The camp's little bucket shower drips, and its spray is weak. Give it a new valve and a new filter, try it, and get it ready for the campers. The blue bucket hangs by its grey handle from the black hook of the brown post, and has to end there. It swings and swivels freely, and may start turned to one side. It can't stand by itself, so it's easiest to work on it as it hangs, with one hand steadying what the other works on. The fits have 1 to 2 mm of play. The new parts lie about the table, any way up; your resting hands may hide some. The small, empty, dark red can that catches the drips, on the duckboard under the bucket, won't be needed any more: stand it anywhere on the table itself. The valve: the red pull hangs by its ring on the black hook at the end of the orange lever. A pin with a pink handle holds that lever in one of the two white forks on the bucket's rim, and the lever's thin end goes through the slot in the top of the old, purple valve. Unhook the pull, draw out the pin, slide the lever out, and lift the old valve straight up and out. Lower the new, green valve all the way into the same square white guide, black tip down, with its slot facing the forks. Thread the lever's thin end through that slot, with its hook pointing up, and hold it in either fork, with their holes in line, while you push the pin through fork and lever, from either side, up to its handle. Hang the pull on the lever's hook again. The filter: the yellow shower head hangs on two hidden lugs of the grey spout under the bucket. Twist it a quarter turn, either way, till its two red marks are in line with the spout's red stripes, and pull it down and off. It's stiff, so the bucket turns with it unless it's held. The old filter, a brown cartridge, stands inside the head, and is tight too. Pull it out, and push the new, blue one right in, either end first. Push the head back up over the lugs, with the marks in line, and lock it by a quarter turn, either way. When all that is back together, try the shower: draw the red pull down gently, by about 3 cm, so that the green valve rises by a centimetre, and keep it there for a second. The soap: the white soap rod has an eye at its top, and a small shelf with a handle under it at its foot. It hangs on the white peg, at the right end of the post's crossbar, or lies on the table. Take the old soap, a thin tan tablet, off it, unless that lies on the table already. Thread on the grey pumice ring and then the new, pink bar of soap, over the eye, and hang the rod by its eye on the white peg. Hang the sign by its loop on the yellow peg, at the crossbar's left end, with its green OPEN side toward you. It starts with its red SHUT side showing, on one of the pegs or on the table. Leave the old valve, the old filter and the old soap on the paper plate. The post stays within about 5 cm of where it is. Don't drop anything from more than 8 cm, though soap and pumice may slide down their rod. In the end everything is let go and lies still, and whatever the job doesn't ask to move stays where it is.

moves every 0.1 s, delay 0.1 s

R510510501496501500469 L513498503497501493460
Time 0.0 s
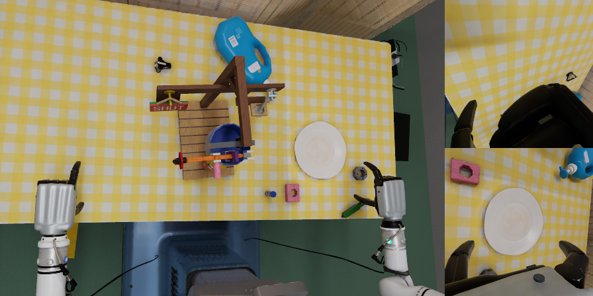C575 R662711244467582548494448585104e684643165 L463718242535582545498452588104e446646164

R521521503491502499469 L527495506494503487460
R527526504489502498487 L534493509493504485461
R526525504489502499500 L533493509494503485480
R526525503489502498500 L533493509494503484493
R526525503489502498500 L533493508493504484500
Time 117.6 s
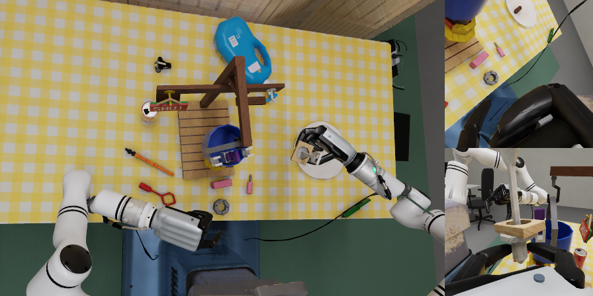C575 R592680259410511457457501590017e660621206 L542695217573568506558443442071e470655205

R486519481501487499490 L515505503518507501500
R485521481501486499490 L515505504519507501500
R484523481501487499490 L515506504518506501500
R483524480501487499490 L515506504518506502500
R484524480500486499490 L515505504518506502500
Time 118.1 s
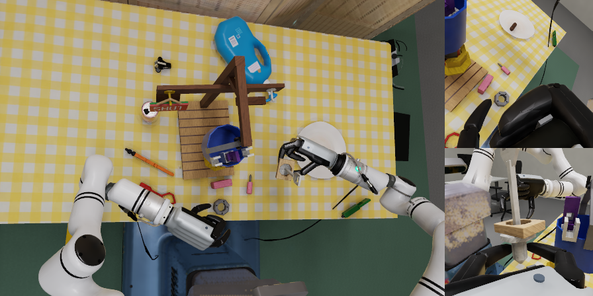C575 R585691249423514438438500578017e656631211 L549699219573565521552467421071e475651210

R484524480500486499490 L514505505518506501500
R484525480501487499490 L514505505518506501500
R483524480501487499490 L515505504519506501500e516480511
R483524480501487499490 L515505504519506501500e517477511
R485522482501487499490 L512507503516506503500
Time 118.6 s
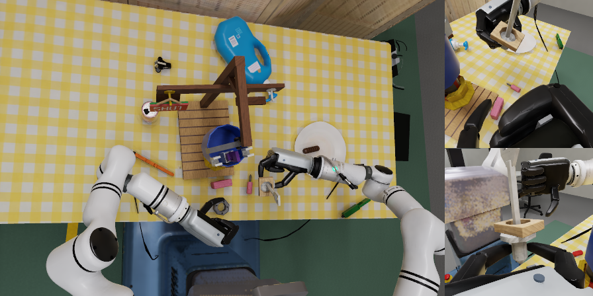C575 R578702240437516424423501564017e650642215 L556701221575557533544494410071e480645214

R488519484500489499490 L510505503514505502500
R490514487501492500490 L508503503511504501500
R493508492500495500490 L505501502506502501500
R494506494500496500490 L504501502505501501500e511488504
R494507494501496500490 L505501501506502500500e512487505
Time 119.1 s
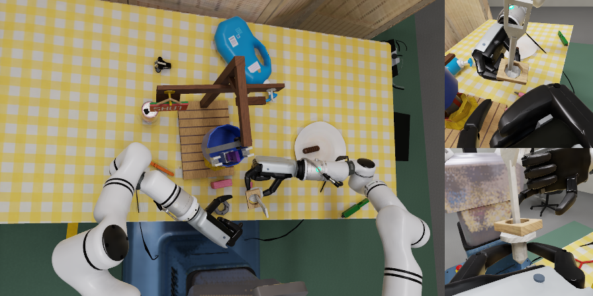C575 R574710234449517415414502552017e643652217 L561703223577551540538514409071e484639216

R494507492500495500490 L504503501505502502500
R495506494500496500490 L503502501505502501500
R495505495500497500490 L502501502505501501500
R496505495500497500490 L502501501504501501500
R496504495500496500490 L503501501504501500500
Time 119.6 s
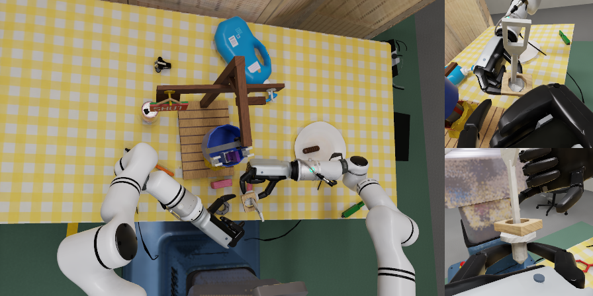C575 R572714232455517413412503547017e640656217 L562704223577549542535522409071e488635218

R495504495500497500490 L503501501504501500500e509494503
R496503496 L502500501e509494502
R498501498
hold
hold
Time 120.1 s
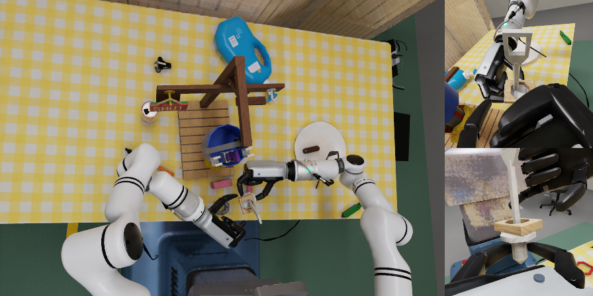C575 R571715231457518412411503545017e639657217 L563704223577547543535525410071e489633218

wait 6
R499500499501503501490 L486496501495498504500
R497500498501507502490 L471492502491495509500
R498499500499507502490 L474492503493495507500
R498499501499508502490 L474491503493495507500
R498499501501509503490 L469491502490494509500
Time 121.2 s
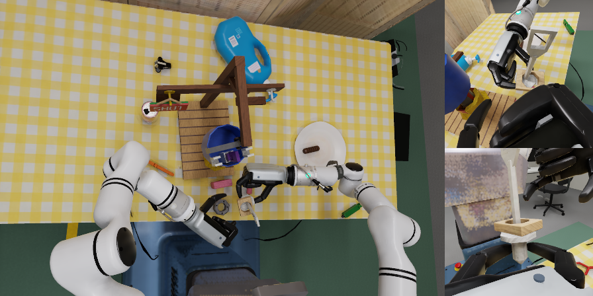C575 R570715229451517415414500550017e642655217 L554701224570559541537519409071e486628217

R499499500500507502490 L474492502493495507500
R498499500499507502490 L473492503493495507500
R497499501500509502490 L468491503490493509500
R499499500500507502490 L474492503493495507500
R499499500500507502490 L474492503493495507500
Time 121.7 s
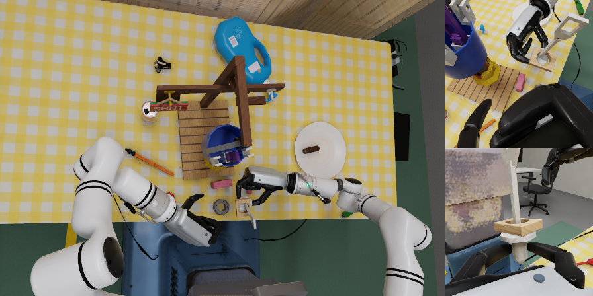C575 R568715228440516422421496561017e647653215 L540697224556574536544510411071e483623214

R498499500500509502490 L468491503490493509500
R498499501499508502490 L474493503493495507500
R498499501500508503490 L475492503493495507500
R497499500501510503490 L470490503489493510500
R498499499499507502490 L479492503493495506500
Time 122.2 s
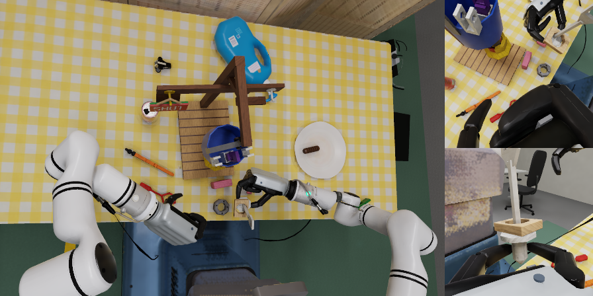C575 R567715228429515431429492570017e652654212 L526693225541587528552503415071e480620212

R498499500499507502490 L483492503494495505500
R498499501500509503490 L478491503489492509500
R499499500499506502490 L479488506488490510500
L485488507488490509500
R501499502 L497488508488490507500
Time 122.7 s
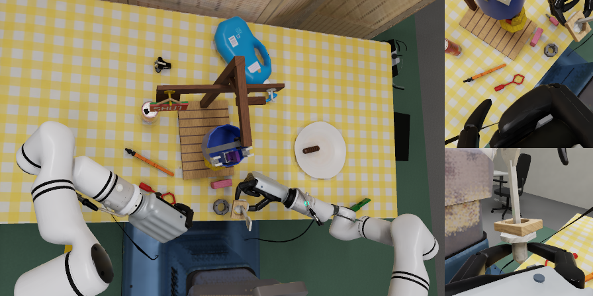C575 R566715227422513439437491577017e655656209 L516688227524596515564496423071e480620212

L507489509488489506500
L522491510490489505500
R501500502 L531493511491489503500
L527495508493492502500e505492499
L528499506494492503500
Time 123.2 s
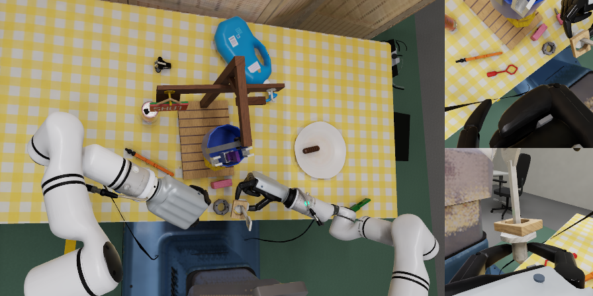C575 R566715227422513439438491578017e656656209 L524683231513599498578488439071e483618213

L534501505492490504500
L529500504493492503500
L528504502493493504500
L531509500491491505500
L526508499493493504500
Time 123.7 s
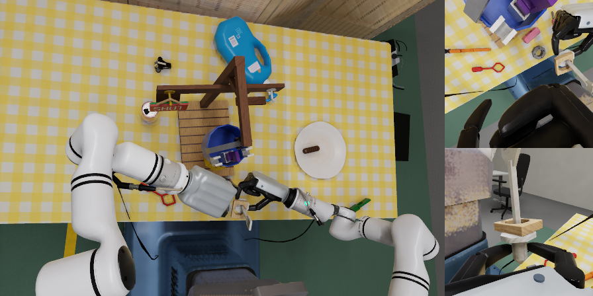C575 R566715227422513439438491578017e656656209 L541684234507598484589486456071e488614213

L524511497492493505500
L529515495490492506500
L525514495492494505500
L524515495492494505500
L524516495491493506500
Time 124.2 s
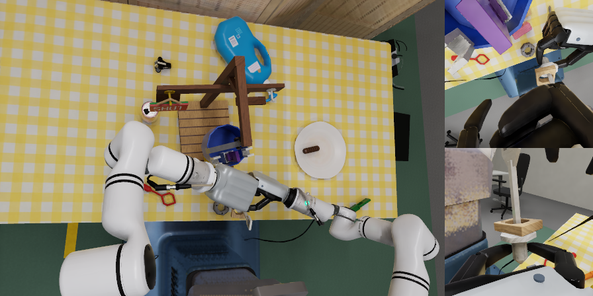C575 R566715227422513439438491578017e656656209 L552690232502596471594488468071e495613214

L524515494492494505500
L513509496495497503500
L510508496496498503500
L511508497496497503500
L512508497496497502500
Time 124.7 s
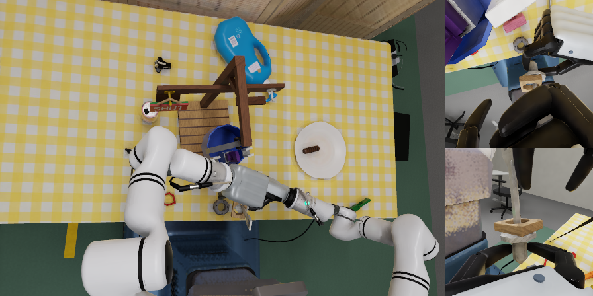C575 R566715227422513439438491578017e656656209 L560695230499592460597492477071e500614216

L510507497496498502500
L508506497497498502500
L507505499498499502500
L506504498498499502500
L506504499498498501500
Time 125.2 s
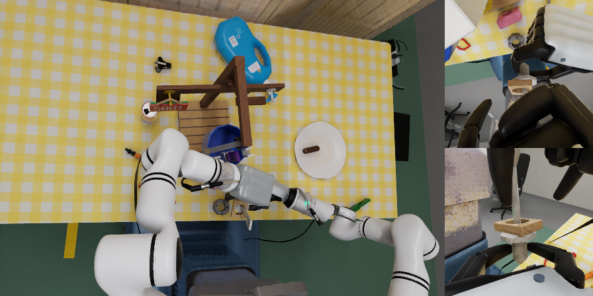C575 R566715227422513439438491578017e656656209 L565698229497589455598494481071e503615217

L506504498497498501500
L504504498
L502502499
hold
hold
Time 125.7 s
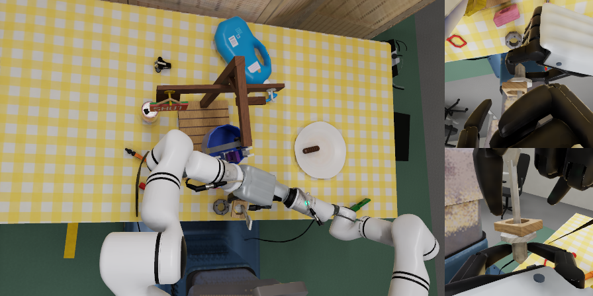C575 R566715227422513439438491578017e656656209 L567699229497588453598494483071e504616217

hold
L500507498502497498500
L499512496503495495500
L498511495502495495500
L499506498501497497500
L500504497
L500505497
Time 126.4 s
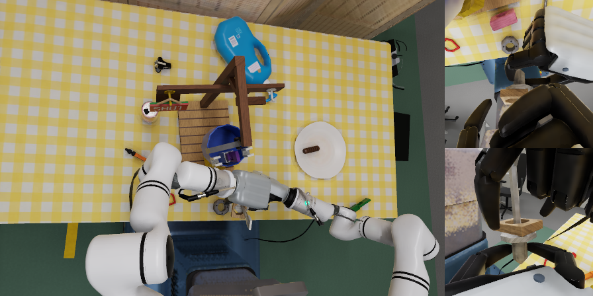C575 R566715227422513439438491578017e656656209 L566703228504590457599490487071e500617217

L500506496
L500507497
L501507496
L501505496
L501502498
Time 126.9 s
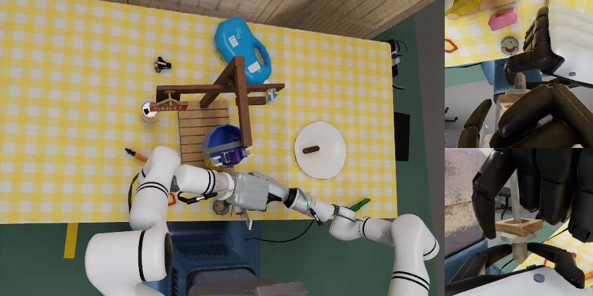C575 R566715227422513439438491578017e656656209 L566706226504590457599490487071e500618218

hold
hold
hold
L500500500500500500460
L500500500500500500460
L500500500500500500460
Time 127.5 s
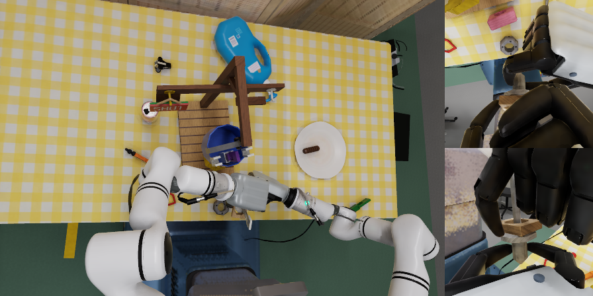C575 R566715227422513439438491578017e656656209 L567707226504590457599489487041e500618218

L500500500500500500469
L500500500500500500469
L500500500500500500469
L499488498
L498476497
L497467495
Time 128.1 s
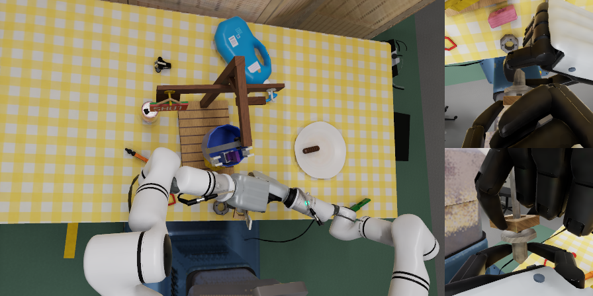C575 R566715227422513439438491578017e656656209 L566704225504590456599489488036e500616217

L495466493
L495465490
L495465489
L495465489
L494466489
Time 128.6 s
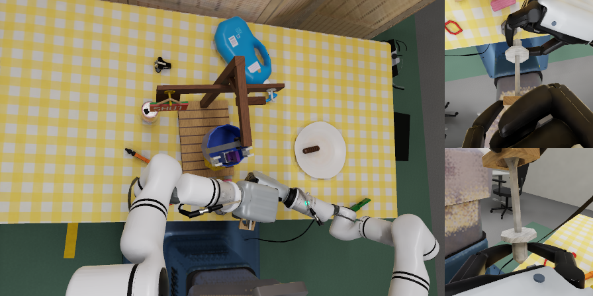C575 R566715227422513439438491578017e656656209 L565687221504590456599489488036e497602209

L487466490499497500490
L479466490497495501490
L472472493495493501490
L469478495494491501490
L466483497493490502490
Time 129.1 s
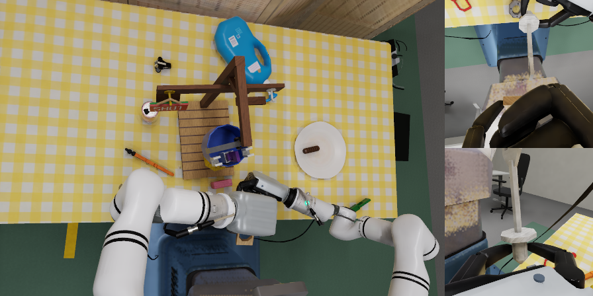C575 R566715227422513439438491578017e656656209 L554670215508586450599490498036e491591197

L468496499493487501490
L470509501493483501490
L478523502493482501490
L486531504495483500490
L492527502496488500490
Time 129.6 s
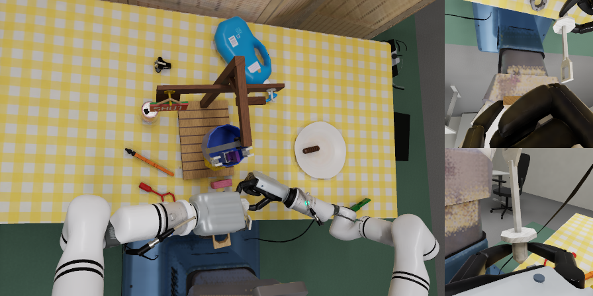C575 R566715227422513439438491578017e656656209 L542675216519581445597492522036e484590192

L495528503496489500490
L498532504497488500490
L498537503496487500490
L500522501496492500490
L501522501496492500490
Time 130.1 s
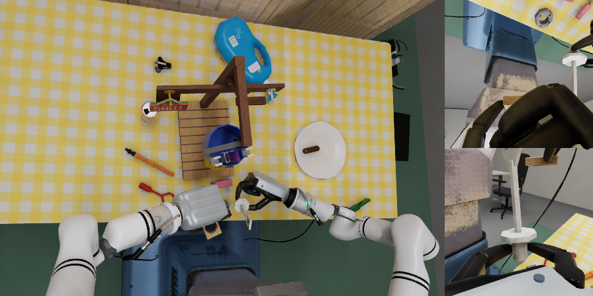C575 R566715227422513439438491578017e656656209 L540691218531578446590494543036e479599198

L502529504498491500490
L500537503497489500490
L501523501497493499490
L502523500497492499490
L502530504498490500490
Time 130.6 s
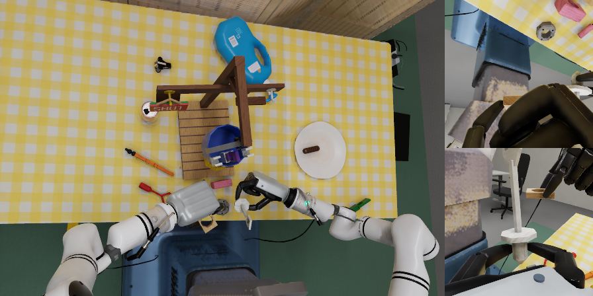C575 R566715227422513439438491578017e656656209 L540703220538578450584495555036e476608203

L501537502496488500490
L502523501497493499490
L502523500497493499490
L501530505499490500490
L501536503496488499490
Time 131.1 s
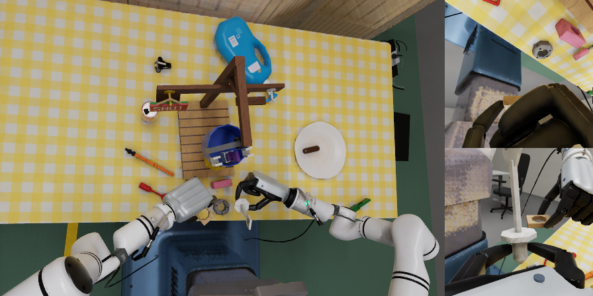C575 R566715227422513439438491578017e656656209 L540719223546577456572496569036e472623207

L502522501497493499490
L502523502498493499490
L502530505499490499490
L501537504497489500490e502541502
L503522501498493499490e504525502
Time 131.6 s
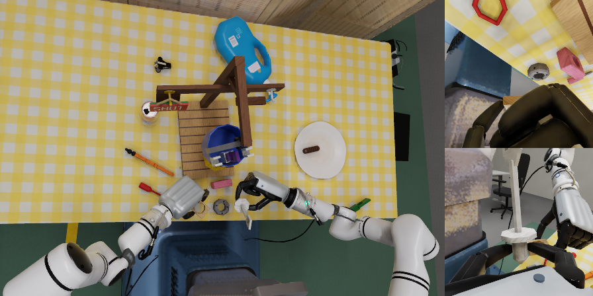C575 R566715227422513439438491578017e656656209 L540733225553575460561498579036e470638208

L502522501499493500490
L500529503499492500490
L501530503498492499490
L502517502499495500490
L502514501499497500490
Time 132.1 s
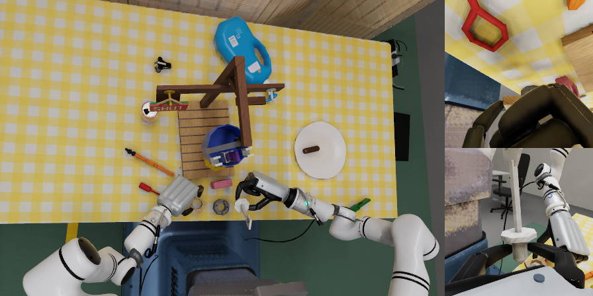C575 R566715227422513439438491578017e656656209 L541746227558574466550500586036e472653207

L501515501
L500516500500498500490
L500511499
L501508499
L500507500
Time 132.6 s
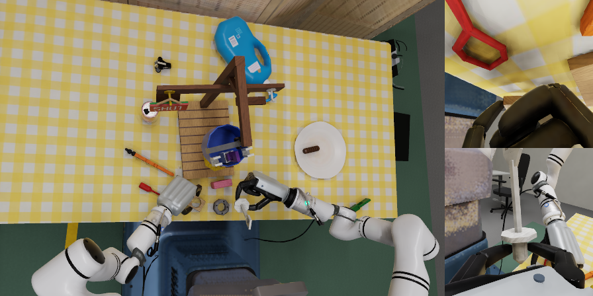C575 R566715227422513439438491578017e656656209 L541752227559574467548500588036e473658206

L500507500
L500508499
L500508499
L500508498
L499505498
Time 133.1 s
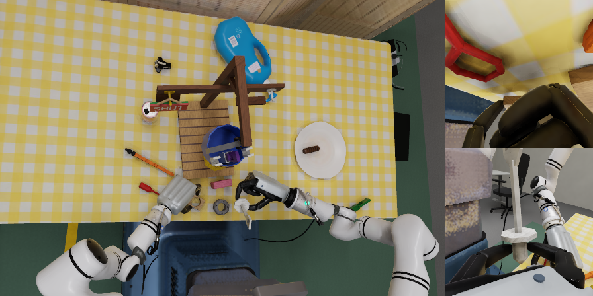C575 R566715227422513439438491578017e656656209 L541755227559574468548500588036e474661205

L499502498
hold
hold
L500501499499500500540
L500501499499500500540
L499500500500500500529
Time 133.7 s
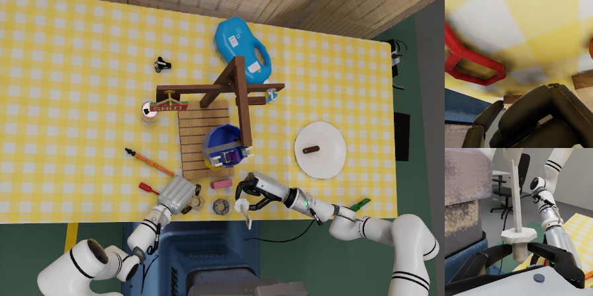C575 R566715227422513439438491578017e656656209 L541756227560573467548501588061e474662205

L499500500500500500508
L499500500500500500505
hold
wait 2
L498486500501501501500
L498471501
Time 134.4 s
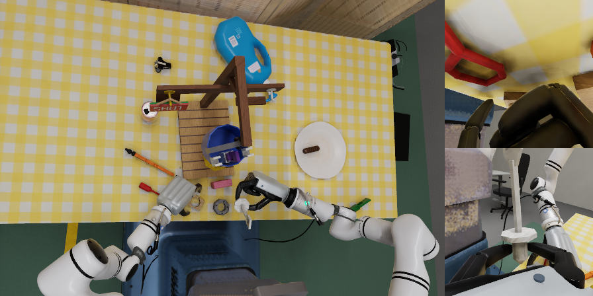C575 R566715227422513439438491578017e656656209 L541755226559574467548501588066e473661205

L493471509507506499500
L487479515513510499500
L483490515516512501500
L485495513516512501500
L488497508517510503500
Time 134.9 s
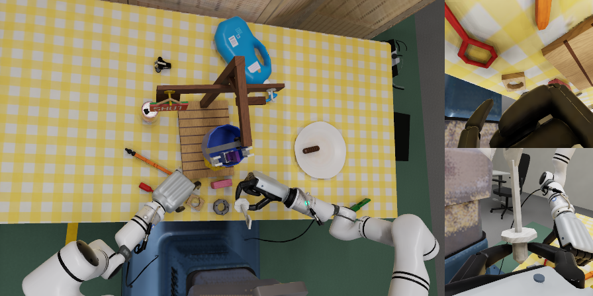C575 R566715227422513439438491578017e656656209 L536745231555579472560486579066e470655206

L492497502517509504500
L495496497515508504500
L495496496516508505500
L496496494516507505500
L497496493516506506500
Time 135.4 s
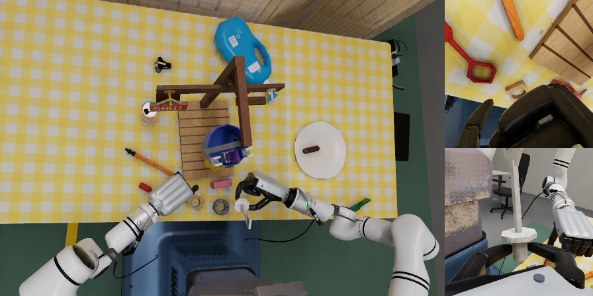C575 R566715227422513439438491578017e656656209 L532743232544589490573471561067e469657203

L498495491516506506500
L498494490515506505500
L499495489515505506500
L499495489516505506500
L501495488515505505500
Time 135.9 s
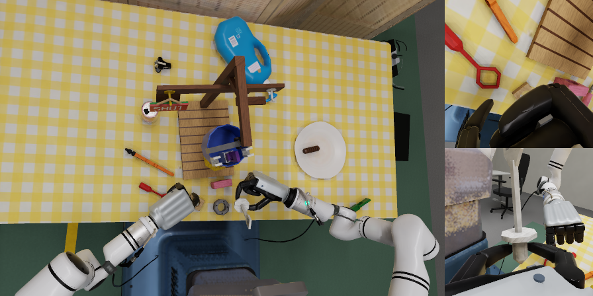C575 R566715227422513439438491578017e656656209 L531741228532594515584465542067e466660200

L501496489516505506500
L504497488515505506500
L505498488515505506500
L507499489515506507500
L509499490515506507500e505511498
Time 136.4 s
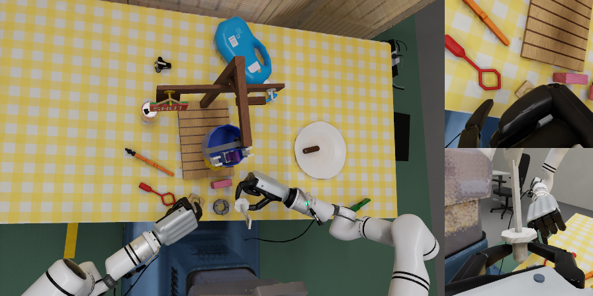C575 R566715227422513439438491578016e656656209 L532739223521588542592468521067e465664196

L512501490515505506500
L515502490516506506500
L519504490516506507500
L522506491515506507500
L529508493514506507500
